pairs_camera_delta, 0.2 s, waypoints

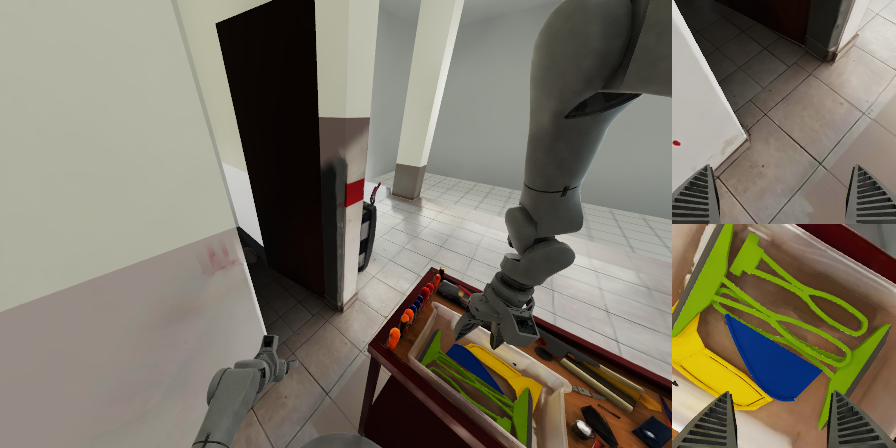R 395 331 558, 1 85 53, -97 -11 19, 85. L -217 538 758, -1 49 87, 100 -1 2, 119. Base. Camera 662, 0 -87 -50

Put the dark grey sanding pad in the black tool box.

R: position x=+32 y=-24 z=-3 rotation rx=+0.1 ry=+6.9 rz=+4.1 grip=-10 | L: position x=+0 y=+0 z=+0 | base forward=+0 left=+0 turn_left=+0.0
